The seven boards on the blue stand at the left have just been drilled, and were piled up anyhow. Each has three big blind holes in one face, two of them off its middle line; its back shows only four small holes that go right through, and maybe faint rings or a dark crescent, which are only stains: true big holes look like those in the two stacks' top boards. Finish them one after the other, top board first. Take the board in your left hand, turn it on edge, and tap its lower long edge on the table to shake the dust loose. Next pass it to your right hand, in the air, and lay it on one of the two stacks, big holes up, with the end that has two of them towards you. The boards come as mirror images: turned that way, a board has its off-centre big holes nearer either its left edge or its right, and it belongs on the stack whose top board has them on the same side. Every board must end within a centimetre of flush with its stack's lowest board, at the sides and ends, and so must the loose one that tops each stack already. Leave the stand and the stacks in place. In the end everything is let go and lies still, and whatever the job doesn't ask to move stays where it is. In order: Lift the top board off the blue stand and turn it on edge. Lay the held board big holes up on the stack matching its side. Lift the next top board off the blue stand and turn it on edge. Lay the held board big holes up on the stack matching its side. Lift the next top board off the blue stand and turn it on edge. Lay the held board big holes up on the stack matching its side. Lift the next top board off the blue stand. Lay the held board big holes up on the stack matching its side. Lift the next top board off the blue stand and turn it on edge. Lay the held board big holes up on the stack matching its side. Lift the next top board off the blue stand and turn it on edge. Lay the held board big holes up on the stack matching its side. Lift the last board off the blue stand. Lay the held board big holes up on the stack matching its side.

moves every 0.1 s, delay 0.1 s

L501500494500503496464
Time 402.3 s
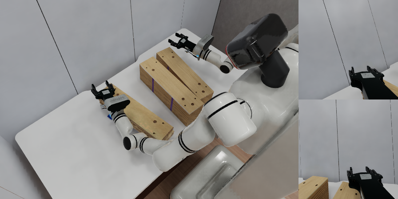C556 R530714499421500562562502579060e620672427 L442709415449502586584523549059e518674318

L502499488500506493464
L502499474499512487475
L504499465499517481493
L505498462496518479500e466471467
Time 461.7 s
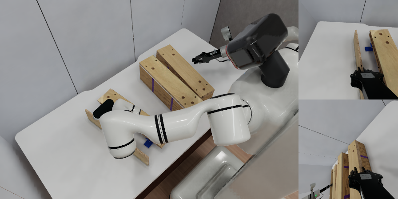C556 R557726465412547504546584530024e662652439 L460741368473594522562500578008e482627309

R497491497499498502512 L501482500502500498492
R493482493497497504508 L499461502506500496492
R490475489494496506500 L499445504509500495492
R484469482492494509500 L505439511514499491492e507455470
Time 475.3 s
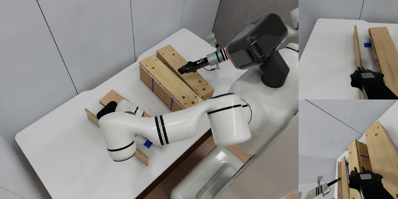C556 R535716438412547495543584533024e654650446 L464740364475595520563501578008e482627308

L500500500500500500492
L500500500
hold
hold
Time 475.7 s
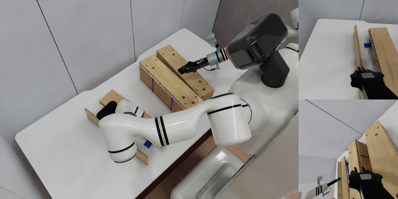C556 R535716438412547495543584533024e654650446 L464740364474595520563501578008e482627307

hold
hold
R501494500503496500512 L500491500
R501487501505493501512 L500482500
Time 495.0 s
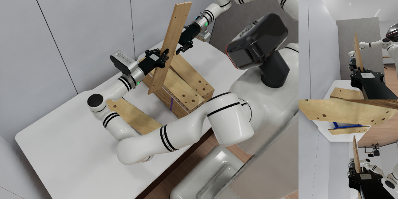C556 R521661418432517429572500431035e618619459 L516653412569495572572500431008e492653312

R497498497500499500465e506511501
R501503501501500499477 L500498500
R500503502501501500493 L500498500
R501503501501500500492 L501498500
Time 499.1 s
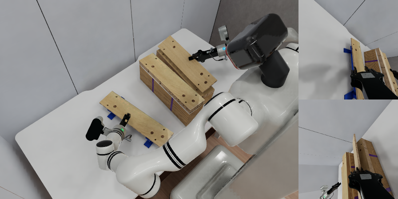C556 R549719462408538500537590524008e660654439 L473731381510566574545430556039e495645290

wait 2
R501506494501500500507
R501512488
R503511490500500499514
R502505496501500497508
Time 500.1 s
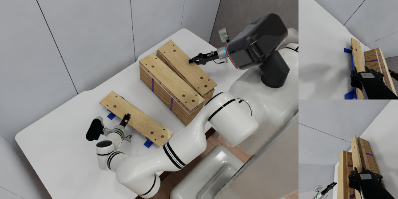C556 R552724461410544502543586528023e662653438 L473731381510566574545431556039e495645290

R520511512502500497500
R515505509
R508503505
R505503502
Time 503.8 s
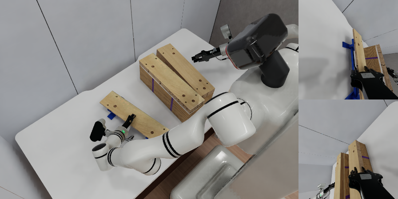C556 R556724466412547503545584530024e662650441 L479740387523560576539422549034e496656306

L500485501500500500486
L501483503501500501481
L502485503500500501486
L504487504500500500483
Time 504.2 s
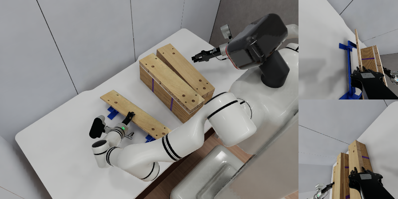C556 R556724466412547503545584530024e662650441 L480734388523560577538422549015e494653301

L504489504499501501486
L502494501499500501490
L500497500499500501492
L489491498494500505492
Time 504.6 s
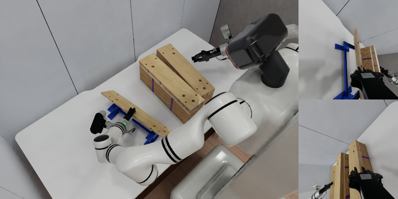C556 R556724466412547503545584530024e662650441 L481730390523560576539422549008e493648298

L479484497489500509492
L455480488482501517492
L441479482477502522492
L432484479474502525492
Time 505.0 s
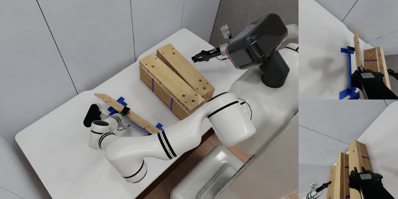C556 R556724466412547503545584530024e662650441 L470726385514577562547440565008e486634299

L434490479473503525492
L456511490474503524492
L476529502476503523492
L499532512486507513492
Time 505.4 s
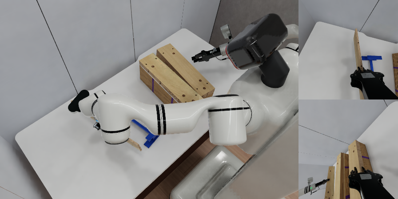C556 R556724466412547503545584530024e662650441 L448729374484595526557488581008e480617315

L505525515495507506492
L500514506e501518504
L502506502e500512497
L500501502
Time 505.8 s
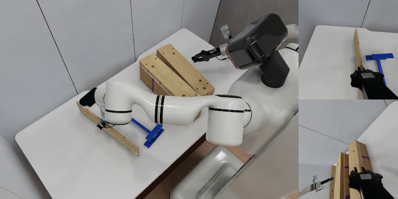C556 R556724466412547503545584530024e662650441 L448737378477596518562500578008e481620327

hold
L500500502
L500500502
hold
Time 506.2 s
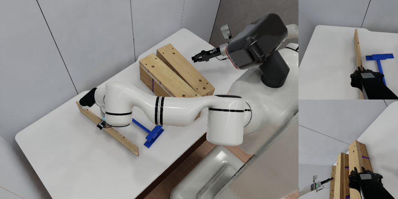C556 R556724466412547503545584530024e662650441 L448738377477596518562500578008e481621327

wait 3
L500502500
L500505500
L501507500
L501508500e501516494
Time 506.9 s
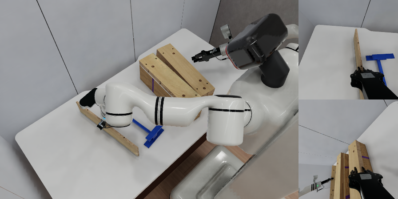C556 R556724466412547503545584530024e662650440 L448739378477596519562500578008e481623327

L500506500e501516491
L500505497
L500500500
hold
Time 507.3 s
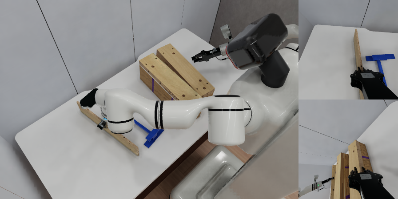C556 R556724466412547503545584530024e662650440 L448740379477595519562499578008e481626325

L501499500
hold
hold
R499496499499499501512 L500490499502500499492
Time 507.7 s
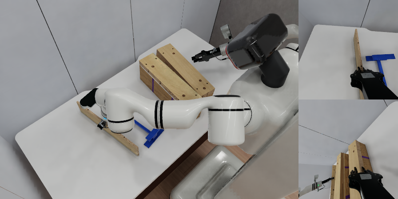C556 R556724466412547503545584530024e662650441 L448740379477595519562500578008e481626325

R498492498498499502512 L500481499503500498492
R494483494496498505508 L500462501507500495492
R490476489494496507500 L504448503510500492492e498476462
R485471481492494509500 L513444507515498489492e502480455
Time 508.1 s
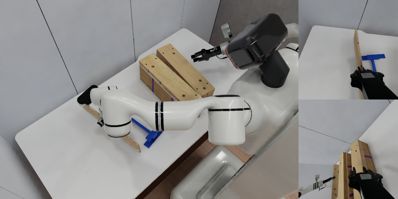C556 R554719464409542499541587527035e662650441 L450730380483595526563490577008e480621318

R481469478491493511500 L523448509518498485492
R477471473489493513500 L534459514520499482492
R475473470488493514500 L537465519522499482492
R474474468488492514500 L544474521522499480492
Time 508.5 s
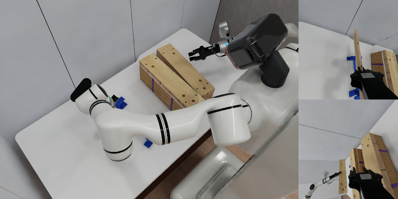C556 R547707455405526486524596517035e658652442 L461709387503586551558457569008e482618303

R474474468488492514500 L547478523522499479492
R472475468489492513500 L550480525523499479492
R471477468489493512500 L550480527523499479492
R469479468491494510500 L552481528523500478492
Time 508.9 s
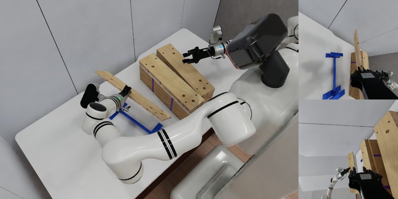C556 R537697442404505473505600502035e649659440 L480699398524562575542424549008e487631294

R468482468492495509500 L552480529523500478492
R466485469494496507500 L549481529522500479492
R464488470496497505500e475507498 L548480529522500480492
R468491475498498502500e480504499 L536485522517500485492
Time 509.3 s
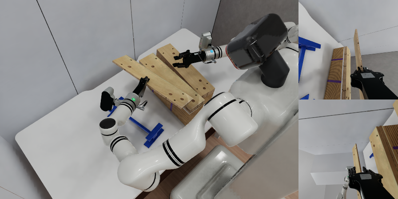C556 R525691431406492468494600493035e639664438 L500692409537527589519404521008e496650294

R472494478 L526489515511500489492
R480496485 L511494507505500495492e505508505
R487497488 L505496503502500498492
R494498494501500501465
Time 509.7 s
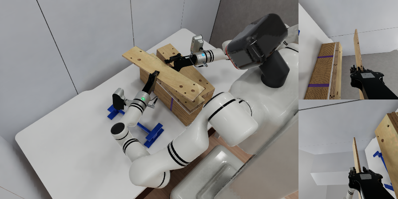C556 R515689424406491467494599491035e634666438 L508688414539510592507401508008e502659297

R497499497501500501465
R499499498500500500477
R499499499500500500493
R500499499500499500492
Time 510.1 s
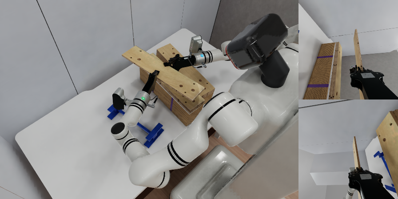C556 R514689423406491467493599492008e633666437 L508688414539510592507401508008e502659297

R500499499500499500492
hold
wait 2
L500501499500500500516
L500501499500500500516
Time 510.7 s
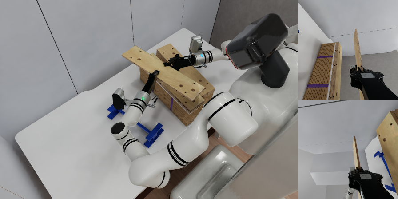C556 R514689423406491467494599492008e633666437 L508688414539510592507401508008e502659297

R505501505 L495500494500500500514
R510502511501501500492 L490500489
R517507519507505492492 L478497478
R523510524513508486492 L472496470
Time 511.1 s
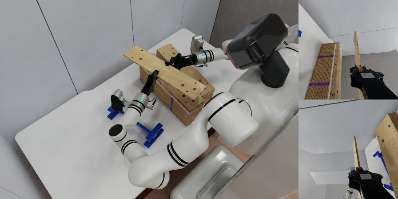C556 R516690425406494467495600494008e636664439 L506687411540510591507401507023e501658296

R526513523519510481492 L474497474
R523517519521511479492 L482498482
R520525513518509481492 L491498492
R517534512516508484492 L495499497
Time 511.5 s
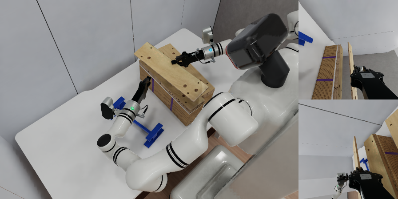C556 R525696432405525482522596517008e651654444 L499686402539510591507401508023e500655294

R511531509510506490492
R505521504504503496492
R501511501
R501505501
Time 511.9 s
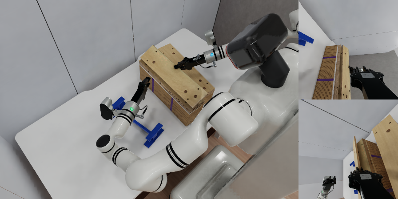C556 R528706435408538492534590526008e653652445 L498686402539510591507401508023e500655294

hold
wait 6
R500503502500500500507
R500507504
R501506503501500499514
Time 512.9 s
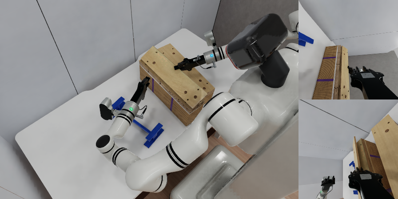C556 R528708436408538492535590527008e653653444 L498686402539510592507401507023e500655294

R501503501502500498508
R504505501504500495512
R506508503506500493506
R511511508505499494505
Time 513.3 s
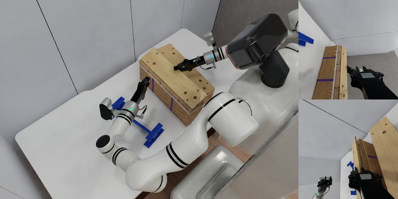C556 R530710437410542494539587530021e652652445 L498686402539510592507401507023e500655294

R514513511503499496500
R514511512
R513506510
R508502507
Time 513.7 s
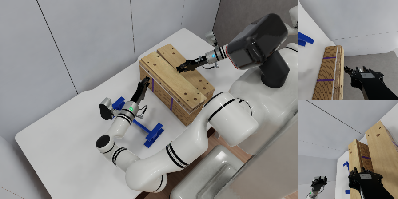C556 R534714440412546494542584533024e653649447 L498686402539510592507401507023e500655294

R504503504
R501502501
R501502501
R501501501
R501501501
hold
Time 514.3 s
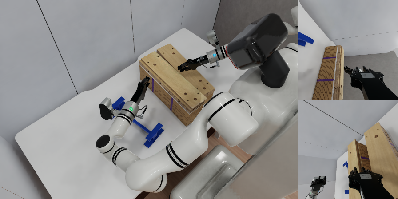C556 R535714441412547495542584533024e654648447 L498686402539510592507401507023e500655294

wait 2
R495500494
R489499488
R486497486
R488498490
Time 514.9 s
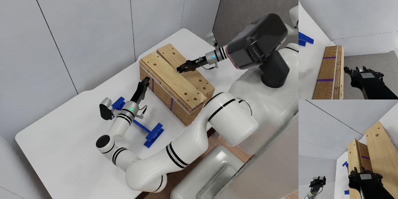C556 R533714439412547495543584533024e653649447 L498686402539510592507401507023e500655294

R493499495
R497499497
R503497502
R508496506
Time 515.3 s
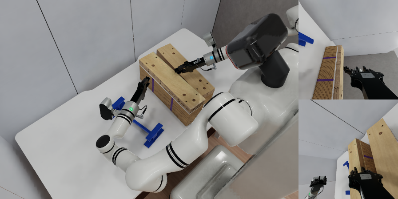C556 R531714437412547495543584534024e651650447 L498686402539510592507401507023e500655294

R510494509
R510493508
R513482511
R517473516
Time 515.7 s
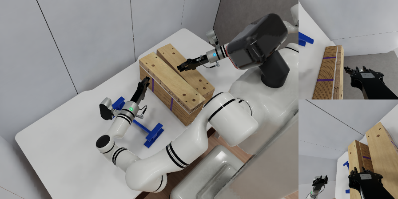C556 R535711440412547494543584533024e654646448 L498686402539510592507401507023e500655294

R511481513
R505494506
hold
hold
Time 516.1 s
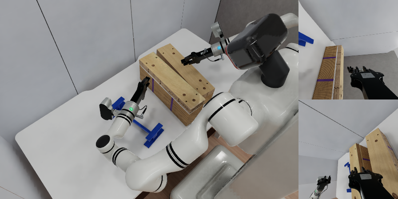C556 R538705443412547495543584534024e657640450 L498686402539510592507401507023e500655294

hold
hold
hold
hold
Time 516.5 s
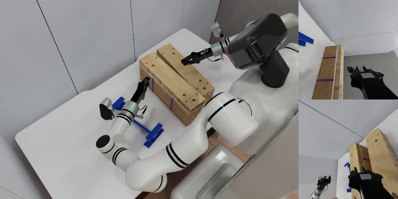C556 R539705443412547495543584533024e657640450 L498686402539510592507401507023e500655294

hold
hold
hold
hold
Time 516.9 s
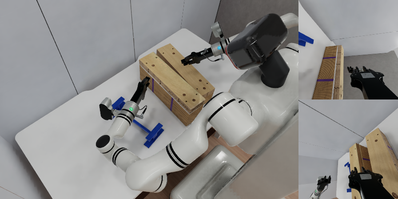C556 R539705443412547495543584533024e658640450 L498686402539510592507401507023e500655294

hold
hold
hold
hold
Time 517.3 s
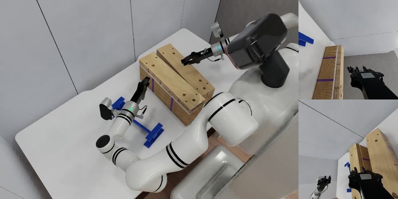C556 R539705443412547495543584533024e658640450 L498686402539510592507401507023e500655294

done
